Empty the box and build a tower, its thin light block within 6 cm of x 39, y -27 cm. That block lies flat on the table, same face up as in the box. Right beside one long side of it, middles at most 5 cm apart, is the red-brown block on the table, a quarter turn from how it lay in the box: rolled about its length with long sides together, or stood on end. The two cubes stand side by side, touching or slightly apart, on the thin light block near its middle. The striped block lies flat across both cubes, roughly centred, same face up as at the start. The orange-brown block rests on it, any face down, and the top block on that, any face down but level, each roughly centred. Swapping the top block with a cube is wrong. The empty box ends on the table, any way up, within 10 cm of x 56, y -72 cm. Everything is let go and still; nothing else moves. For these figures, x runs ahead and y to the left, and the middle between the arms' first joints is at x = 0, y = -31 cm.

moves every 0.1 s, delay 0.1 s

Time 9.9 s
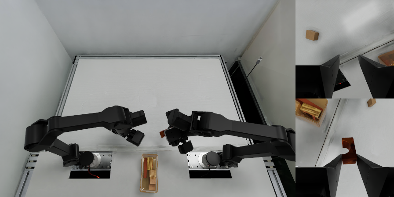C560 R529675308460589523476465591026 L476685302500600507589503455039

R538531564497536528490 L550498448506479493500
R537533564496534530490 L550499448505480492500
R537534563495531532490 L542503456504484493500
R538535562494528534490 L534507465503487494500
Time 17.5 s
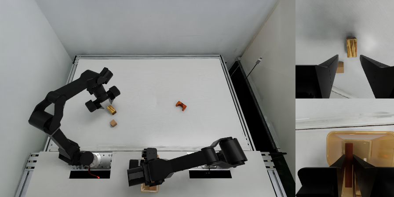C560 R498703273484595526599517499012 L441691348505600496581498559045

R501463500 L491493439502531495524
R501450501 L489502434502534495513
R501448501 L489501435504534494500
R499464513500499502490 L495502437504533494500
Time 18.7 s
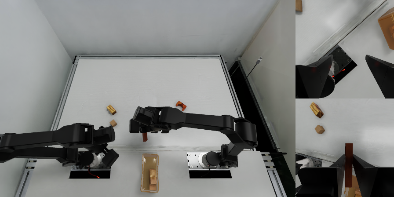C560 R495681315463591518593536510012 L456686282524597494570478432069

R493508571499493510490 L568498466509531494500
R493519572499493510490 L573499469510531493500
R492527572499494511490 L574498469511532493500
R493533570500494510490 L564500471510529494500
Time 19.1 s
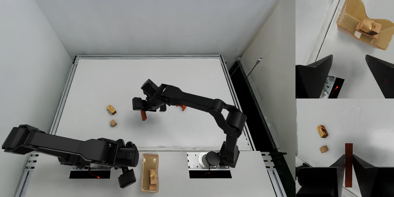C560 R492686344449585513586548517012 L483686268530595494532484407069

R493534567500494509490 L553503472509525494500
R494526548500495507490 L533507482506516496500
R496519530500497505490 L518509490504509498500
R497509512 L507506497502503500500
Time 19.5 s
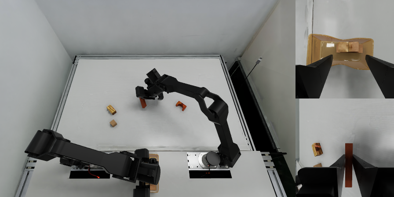C560 R491699367439579508579558522011 L501688258534594494501493400069

R499503504 L502502499
hold
hold
hold
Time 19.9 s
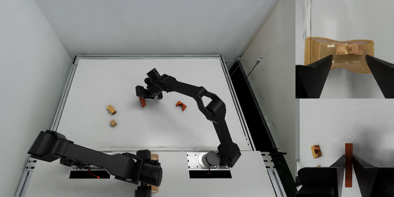C560 R490701369438578508578559522011 L502689258534594494500494400069

hold
R501505501 L501502500
R501510502500501501490 L502504500500498500500
R500513502 L506515499
R500514501 L510526499501498500500
R500510501 L510528499
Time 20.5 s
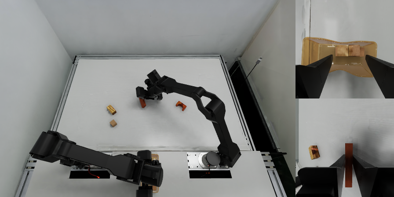C560 R490704370437578509577560523011 L504693258534594495502494400069

R500506500 L509523499
R500503500 L505513500
R500500500 L502506500
R501499500500500500527 L501502500500500500460
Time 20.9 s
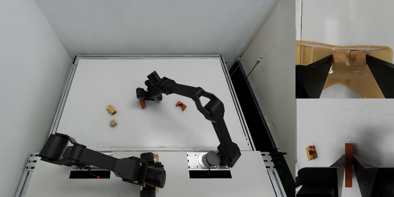C560 R490706370437578509577560523011 L506701257534594496502495400069

R500498500500500500527 L500501499500500500460
R500499499499500500524 L500501500500500500460
R500500500 L500501500500500500460
R507497502500500498500 L500499500499500500460
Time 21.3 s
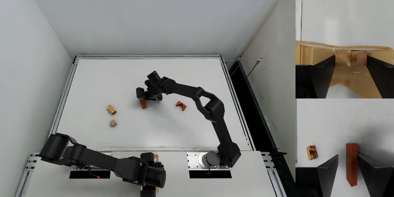C560 R490706370437578508577560522039 L506701257535594496502495400054

R514495504500501495500 L499498500500500501460
R513491503500501495500 L500479500
R508485502501500497500 L500462501
R507470488505493496500 L498454502
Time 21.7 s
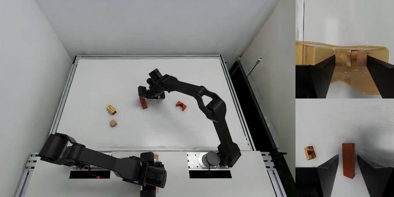C560 R495703371442581509580556521038 L506696257534594496502495400053

R509455475509487493500 L494458504500499499490
R519458451516473488500 L478475518500496500490
R526467434521462484500 L462491531500494501490
R531487423522454482472 L445501542501492502490
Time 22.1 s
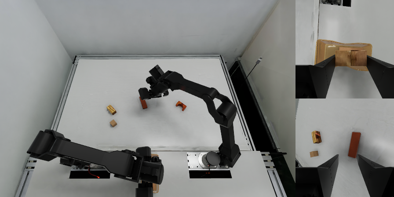C560 R500687358449586507576541550038 L501682262534594497505495400053

R533498422521453482472 L436502547501491501490
R527504424518451483486 L436502550501491501490
R521503426516450484508 L439502551501491501490
R514502428513448485500 L447501553502491500490
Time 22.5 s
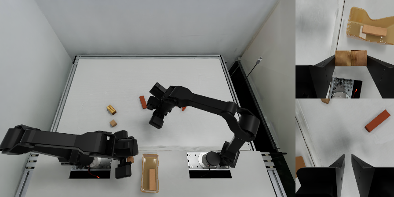C560 R511685326467594502530508595011 L476683281532595503518497402053

R510501430511448485500 L452501555502490500490
R503501432508448486500 L457500557502490500490
R499500435506447486500 L460500557502491500490
R491500438502446487500 L467500560502491500490
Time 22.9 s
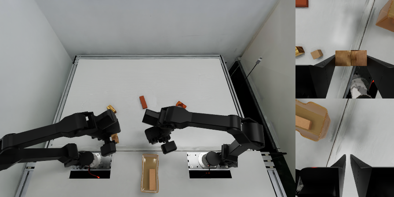C560 R514685298487599497458497591009 L457683304531595509531499405053

R485500440500446488500 L473499562502491500490
R483500442497447489500 L478500562502491500490
R483502443495448490500 L480501563502491500490
R489506455494460492500 L484506552501492500490
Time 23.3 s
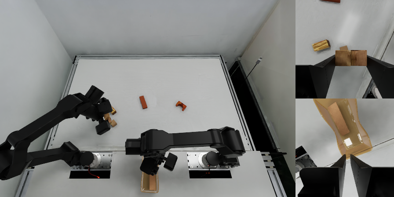C560 R508685275507599493408509537009 L446683328530594514543500410053

R494510467495471494500 L486510541501494499490
R497508484497486496500 L493510521
R499504495499495498500 L497505509
L500502501
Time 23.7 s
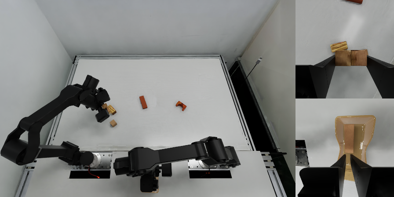C560 R505688264517598490402517502009 L442686341529594517549500413053

hold
hold
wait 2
R500502499
R499504499
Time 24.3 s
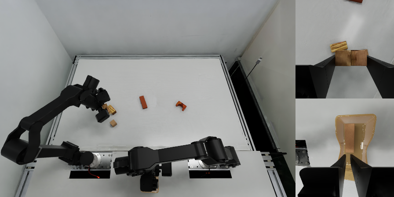C560 R505689264518598490402518503009 L442687341529594517549500413053

R501517498
R503528497
R505533496
R505532496
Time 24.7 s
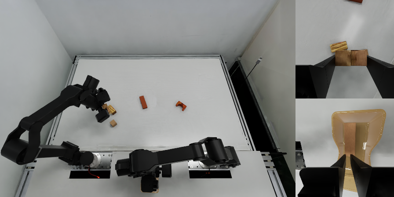C560 R506696263518598491402518503009 L442687341529594517549500413053

R503524497
R501515499
R501506500
R501502500
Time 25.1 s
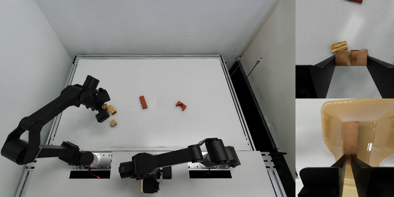C560 R507704262517598490401517503009 L442687341530594517549500413053

R501502500
R500502500
R496501500500500500515
R495501501500500500515
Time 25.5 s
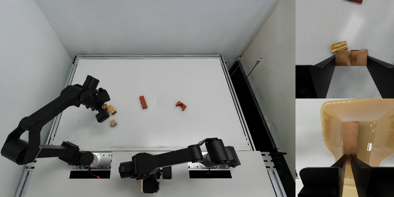C560 R507704262517598490402517503013 L442687341530594517549500413053

R496502500500500500508
R499502500
R500498500
R500495500
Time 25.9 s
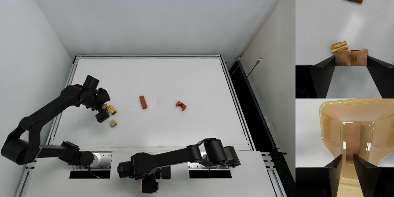C560 R506704262517598490402517503023 L442687341530594517549500413053

R498494500500500501514
R497494500500500502515
R492494502499499511505
R487494503498498519500
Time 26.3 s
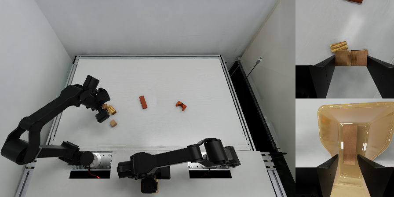C560 R505702262514598490401515503039 L442687341530594517549500413053

R489497503499498514500
R495499501500499505500
hold
hold
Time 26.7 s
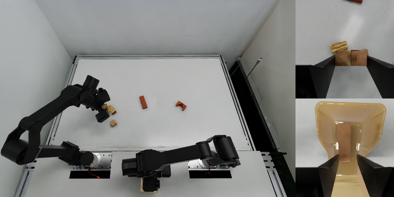C560 R502701263500599489400500501038 L442687341530594517549500413053

hold
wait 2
R502501499
R503502499
R504511499
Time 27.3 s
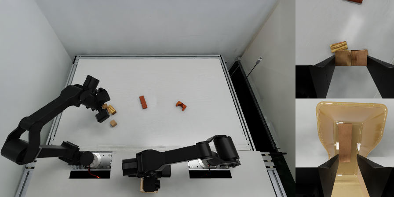C560 R502701263500599489400500501038 L442687341530594517549500413053

R503519498
R502515498
R501507498
R500502499500500501462
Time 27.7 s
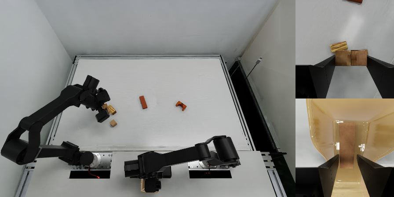C560 R503706262499599489400500500038 L442687341530594517549500413053

R501502500500500500462
R500501501500500500474
R500500501500500500476
R500498500500500500476
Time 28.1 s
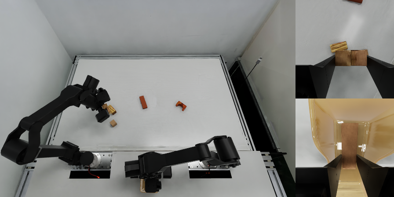C560 R503706262499599489400499500025 L442687341530594517549500413053

R500498500500500500476
R500481500
R501465500
R501451500
R501448501
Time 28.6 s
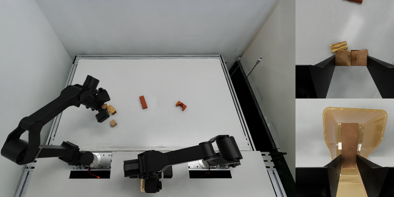C560 R503697262499599489400499501025 L442687341530594517549500413053

R500463511500510499490
R501479521500518498490
R502493542501535497490
R501498557502547497490
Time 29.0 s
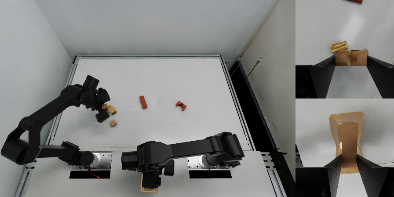C560 R503685268499599489402501518025 L442687341530594517549500413053

R501500565502554496490
R501499566502555497490
R501499566502555498490
R501499565502555499490
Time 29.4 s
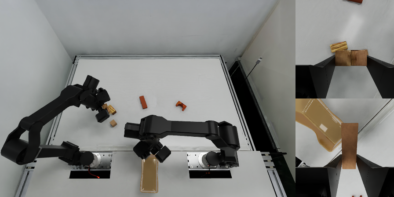C560 R504684293498600495440503580025 L442687341530594517549500413053

R501499566502556499490
R501499567502556500490
R502500566501556501490
R501502566501555502490
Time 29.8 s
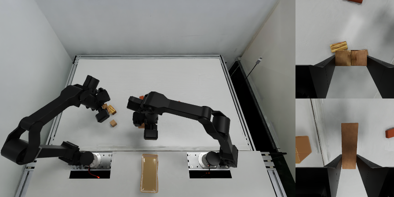C560 R504684320498600501514500599025 L442687341530594517549500413053

R501513566501555503490
R501522567502555503490
R501530561501551504490
R500531555502546504490
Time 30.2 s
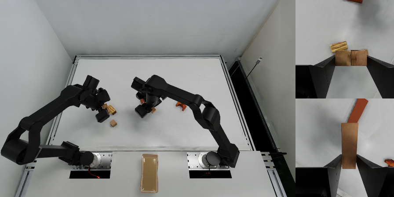C560 R505691346498600505579499561025 L442687341530594517549500413053

R500523536501529503490
R499513518501515502490
R499505505500504501490
R499502502
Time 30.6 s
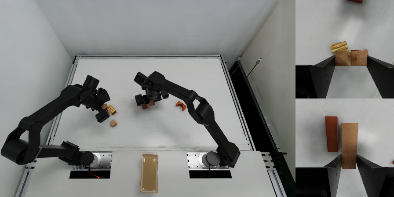C560 R505699359498600509596500529025 L442687341530594517549500413053

R499500500
hold
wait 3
R499503503
R498507505501500501490
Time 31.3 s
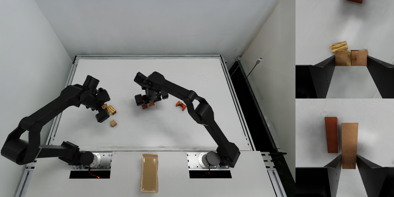C560 R505700359497600509596500528025 L442687341530594517549500413053

R496514510
R495522513501499501490
R497518510
R498514504
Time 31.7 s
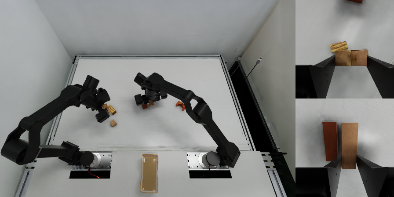C560 R504706363496599510596501529025 L442687341530594517549500413053

R499509501
R500507500500500499490
R500504500
hold
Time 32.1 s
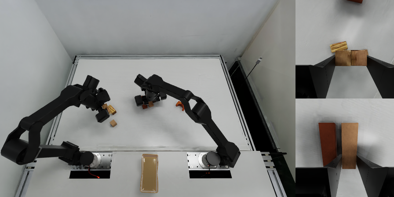C560 R503710364496599510596501529025 L442687341530594517549500413053

R500499500500500500514
R500500500500500500513
R500500501499500501513
R499499501499500503500
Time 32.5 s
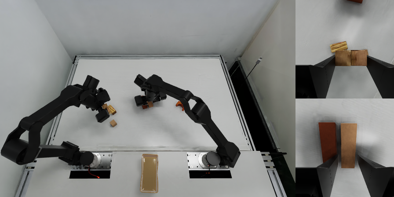C560 R503710364496599510596501529038 L442687341530594517549500413053

R499496508495498514500
R498494513491496525500
R497494513493497523500
R497496507495498515500
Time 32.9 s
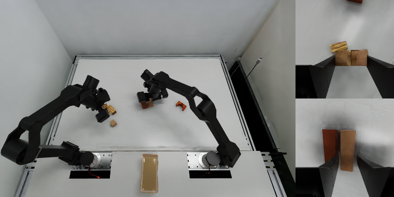C560 R503708367474597502592524530036 L442687341530594517549500413053

R492498500498499506500
R489499497
R491499497
R494500497
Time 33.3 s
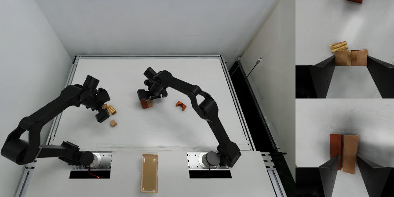C560 R500707368466594499589532531036 L442687341530594517549500413053

R499499500
R502498501
R503490499
R503481497
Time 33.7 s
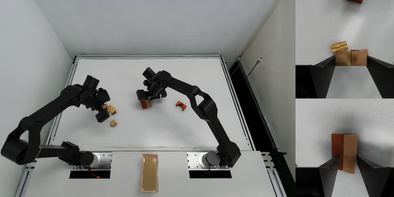C560 R500707368466594499590532530036 L442687341530594517549500413053

R503463481500502499500
R502451464501503497500 L500500500
R501456444502505496540 L509499504500501500490
R502468432502507494540 L518499508500502500490
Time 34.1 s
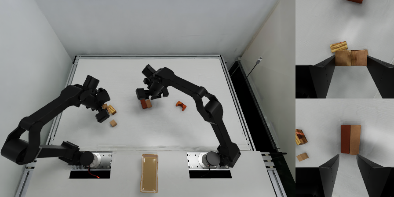C560 R500691358469595501591530528044 L443687342530594517549500413053

R503486428502508494535 L538498518500505500490
R502496427502508494513 L553498525500506500490
R502502428502508494500 L563498529501507500490
R501502428503508494500 L565498530501508499490
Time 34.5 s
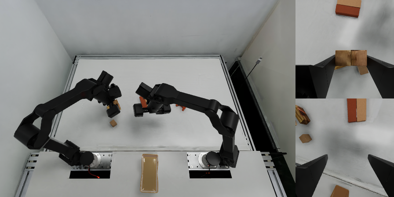C560 R501685329478597508596520520086 L459687349531594514543500410053

R502502427503508494500 L565504531501508499490
R502501427503508494500 L565510530501508499490
R502501427503507494500 L552517523500506500490
R502500427503507495500 L539520518500504500490
